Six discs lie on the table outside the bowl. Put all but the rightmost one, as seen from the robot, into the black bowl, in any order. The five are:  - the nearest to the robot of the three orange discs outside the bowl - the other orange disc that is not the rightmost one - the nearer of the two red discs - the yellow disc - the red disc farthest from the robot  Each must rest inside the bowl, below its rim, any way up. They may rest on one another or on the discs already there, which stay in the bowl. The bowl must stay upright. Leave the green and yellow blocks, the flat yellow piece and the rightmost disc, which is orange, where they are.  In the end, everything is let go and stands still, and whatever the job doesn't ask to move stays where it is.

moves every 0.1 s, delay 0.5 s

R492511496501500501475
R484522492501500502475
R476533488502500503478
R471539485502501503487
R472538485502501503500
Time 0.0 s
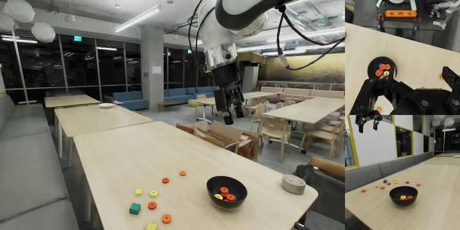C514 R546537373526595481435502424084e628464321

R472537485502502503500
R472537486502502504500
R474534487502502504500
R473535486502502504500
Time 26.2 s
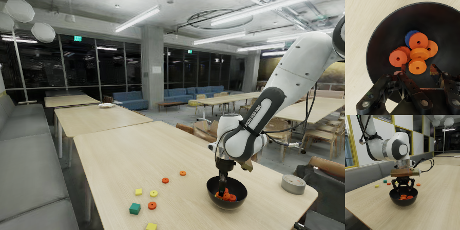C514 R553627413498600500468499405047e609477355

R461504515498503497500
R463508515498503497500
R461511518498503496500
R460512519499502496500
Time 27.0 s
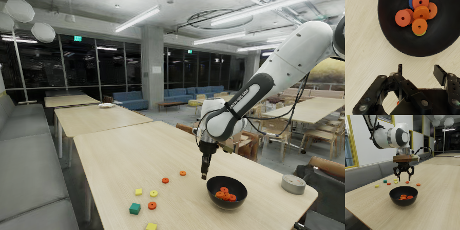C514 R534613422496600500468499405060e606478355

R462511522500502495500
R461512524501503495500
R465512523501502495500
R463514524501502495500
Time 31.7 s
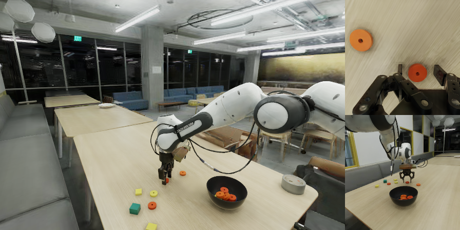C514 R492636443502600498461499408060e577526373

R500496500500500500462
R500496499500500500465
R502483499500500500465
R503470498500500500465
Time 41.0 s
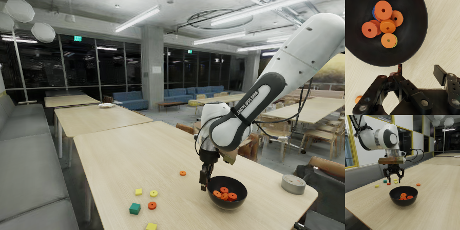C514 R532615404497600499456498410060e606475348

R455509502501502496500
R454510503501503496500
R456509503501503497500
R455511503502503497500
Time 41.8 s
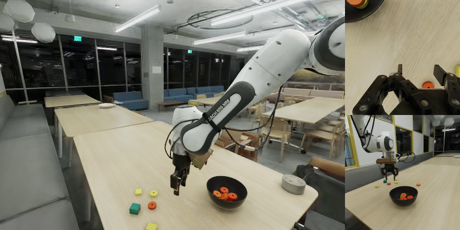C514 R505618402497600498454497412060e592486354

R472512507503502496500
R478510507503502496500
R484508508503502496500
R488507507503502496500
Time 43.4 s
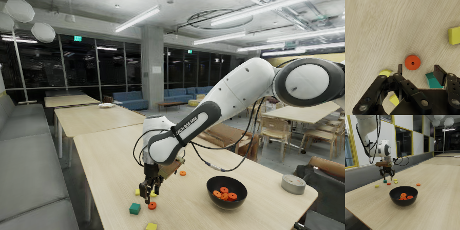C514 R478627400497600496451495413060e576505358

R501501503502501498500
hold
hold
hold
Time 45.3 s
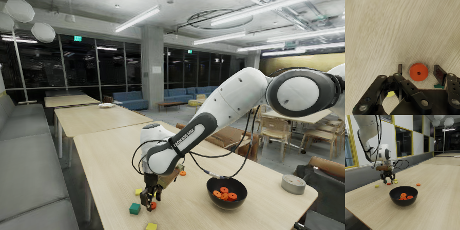C514 R479637401502600499450500414060e572511358

R500499500500500500460
R500498500500500500460
R500496500500500500460
R500496500500500500462
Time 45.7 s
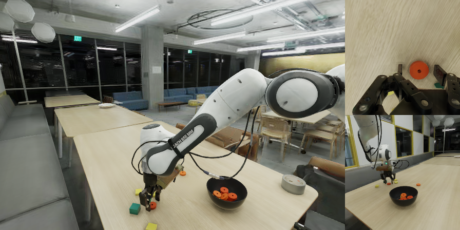C514 R478636402501600499450500414060e572511359

R501495499500500500465
R503482499500500499465
R505469499500500499465
R522459500
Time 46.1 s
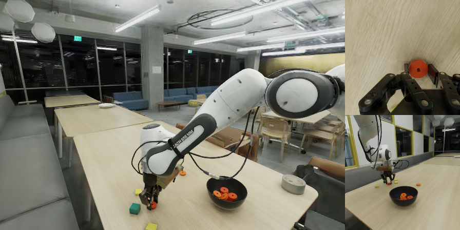C514 R478636402500600500450500414037e572511358

R540453500
R557459499498500497490
R567466498498500497490
R566474496497499498490
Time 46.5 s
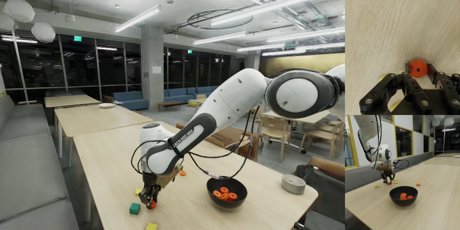C514 R477635402499600500450500414036e573510358

R564479494497498499490
R563482492497498500490
R558484491497498500490
R558484490497498501490
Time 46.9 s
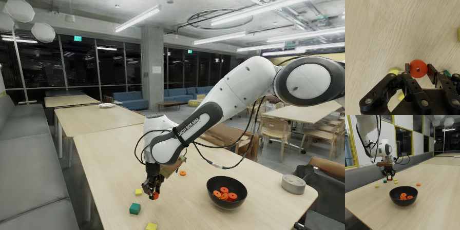C514 R482625405499600502448501414036e577503357

R558484490497498501490
R555484490497498501490
R557484491498498501490
R558484492498498501490
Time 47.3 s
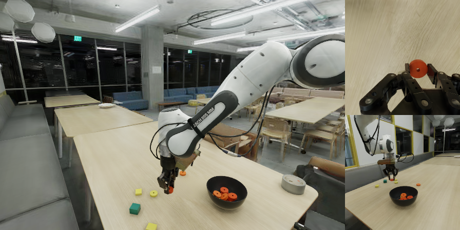C514 R497621407501600502448502415036e585492356

R555485492498498502490
R557484492498498502490
R558484493498498502490
R555485493498498501490
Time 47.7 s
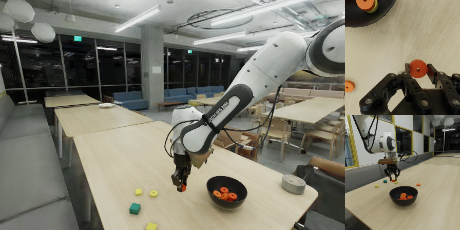C514 R511619407502600501448502415036e592485354

R556485493
R556486493
R553487493
R555488493
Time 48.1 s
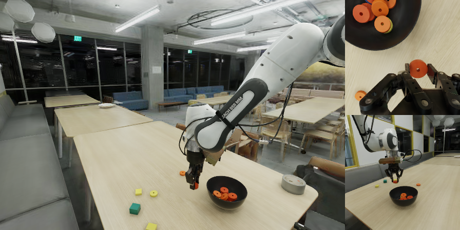C514 R524616408501600501448502415036e600479352

R556489494
R553490493
R548493493
R542496492
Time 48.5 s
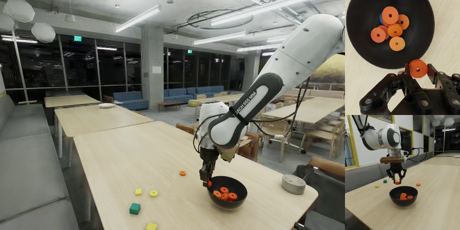C514 R538614409502600501448502414036e607474348

R535498492
R530499492
R524498492
R519500492
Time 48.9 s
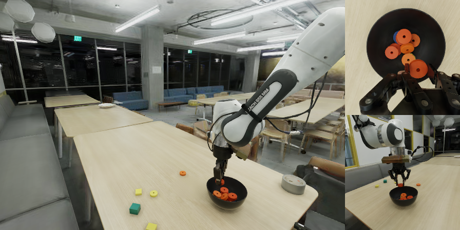C514 R551612410502600500448501414036e613471345

R516501493
R514502493
R514503493
R514505494
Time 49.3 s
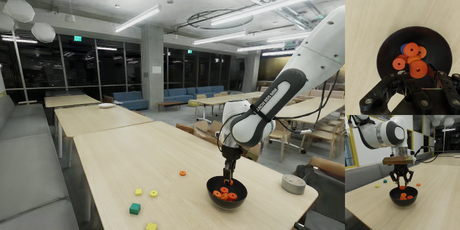C514 R559613410502600500448501414036e616469343

R513505494
R511503494
R509502495
R507501495
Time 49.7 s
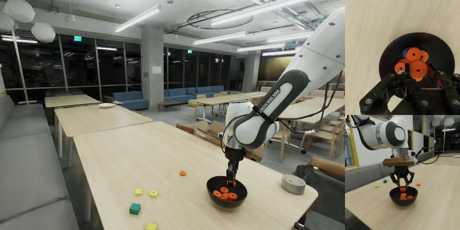C514 R562614409502600500448501414036e617469343

R507500495
R507500495
R507500495
R506500496
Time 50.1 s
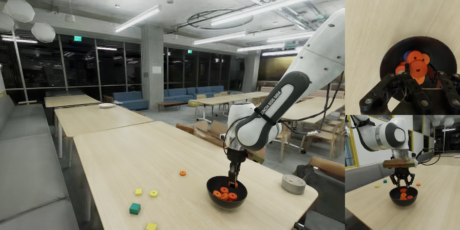C514 R564615409502600501448501414036e617469343

R504499496
R502497497
R500496497
R499496498
R499498498
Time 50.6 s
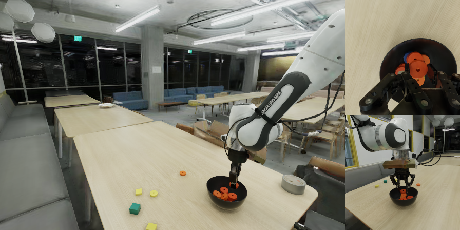C514 R565616409501600500449500414036e617469343

hold
hold
hold
hold
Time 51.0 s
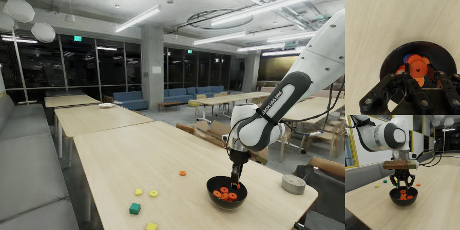C514 R566616408500600500450500414036e618469342

hold
R498514503
R496527504501500501490
R495537505
R495543505
R496539505
R497532506
R496522507500500500514
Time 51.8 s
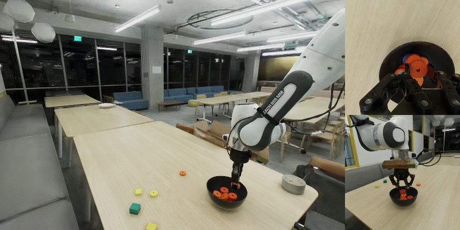C514 R566616408500600500450500414036e618469342

R496515508501500500512
R499507505500500499512
R502503501499500498506
R501487502
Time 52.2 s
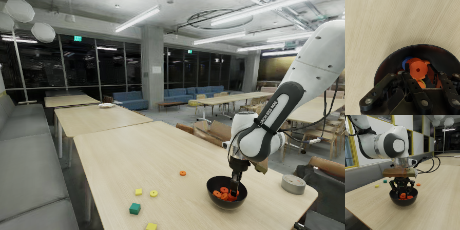C514 R565625407499600500450500414036e614472348

R500473502
R486461503
R471453504
R459462504499500499511
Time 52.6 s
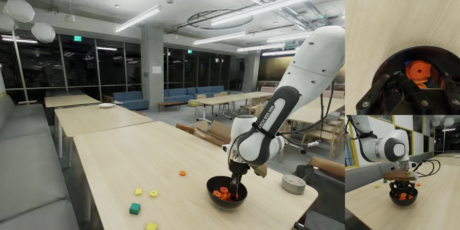C514 R565628407499600500449499414048e613473350

R452474503499501498511
R454488502499501498508
R453499503498502497500
R452506505498502497500
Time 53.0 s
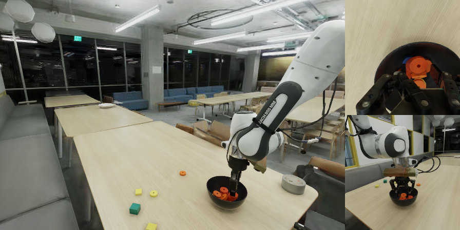C514 R564622408499600500450500413048e614472347

R454511508498502497500
R452514509499501497500
R451515510499501496500
R453515510499501496500
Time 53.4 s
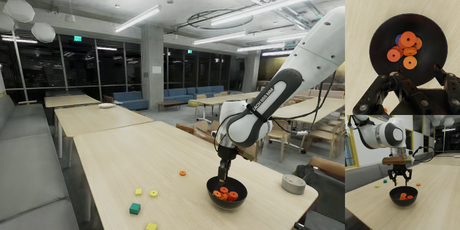C514 R551612409498600501451500413059e614470344

R451515510499501496500
R450516511500501496500
R453515511500501496500
R451516510500501496500
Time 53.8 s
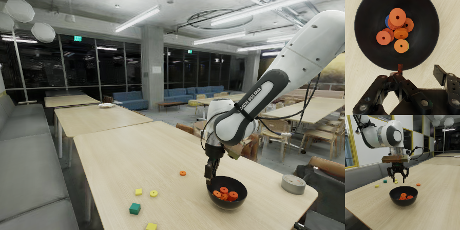C514 R538612410497600500450498413059e609473348

R450516510500501496500
R453516510500501495500
R451517511500501495500
R450518511501501495500
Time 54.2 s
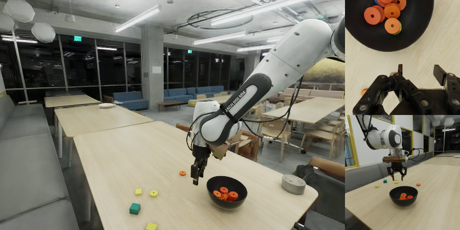C514 R525614412496600500450498413059e602478352

R452518512501501496500
R451520512501501496500
R451521512501501496500
R454521512501501495500
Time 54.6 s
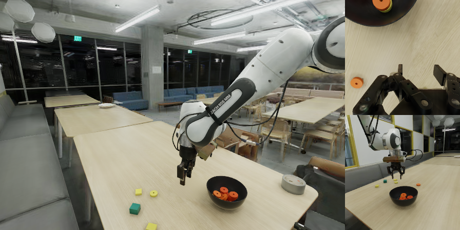C514 R511615414496600499450497413059e595485356

R457521511502501495500
R463521510502501495500
R469521510502501496500
R475520509502502496500
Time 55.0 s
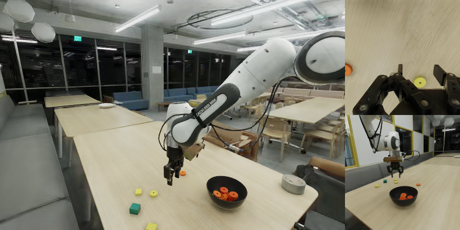C514 R498617415496600498451497413059e588492359

R481517509503502495500
R486517507503501495500
R488517506503501495500
R490517505503501495500
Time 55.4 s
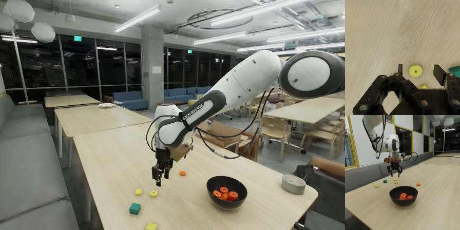C514 R487620417496600497451496413059e581501362

R492518505503501495500
R492518505503501495500
R493518505503501495500
R495516504503501495500
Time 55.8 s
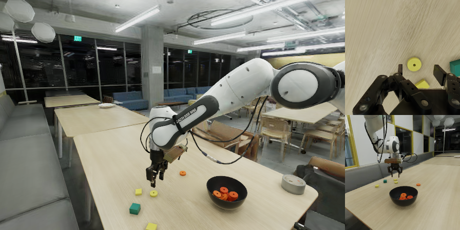C514 R481622418496600497450496413059e578507363

R498514504503501495500
R499512504503501495500
R500510503503501495500
R501510503503501495500
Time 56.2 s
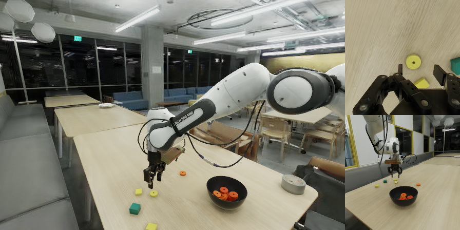C514 R478624419496600497450495413059e576511364

R501510502503501495500
R500509502503501496500
R499507502502500498500
R500504502
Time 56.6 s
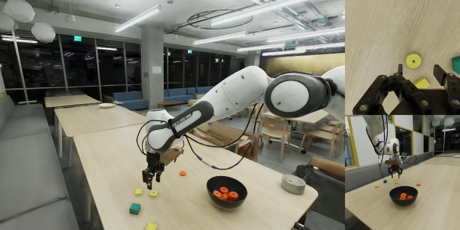C514 R477625419496600497450495413059e575513364

R501501502
R502498502
R501497501
R501498499
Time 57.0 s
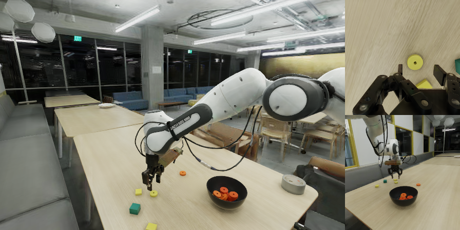C514 R478627419500600499450499414059e574515364

R501499498
R502499498
R502499498
R502499498
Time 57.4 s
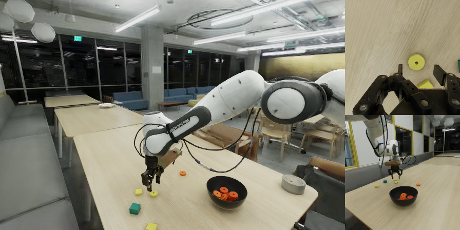C514 R477628420500600500450500414059e573516363

R502499498
R502499498
R502499498
R502499498
R501499498
R501498498
R500498499
R500498499
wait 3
